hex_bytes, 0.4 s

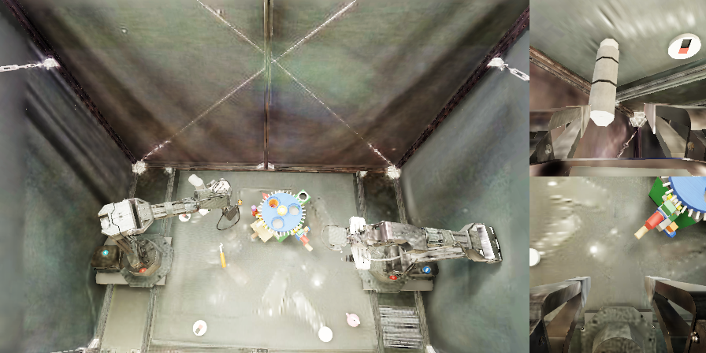R 257 966 218, -31 95 1, 3 0 100, 51. L -240 1104 476, -48 76 43, -61 6 -79, 53. Camera 1250, 1 90 44, 100 -1 0

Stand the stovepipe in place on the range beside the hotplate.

8118128127FF7F28151957ED77A8887E07838A4136
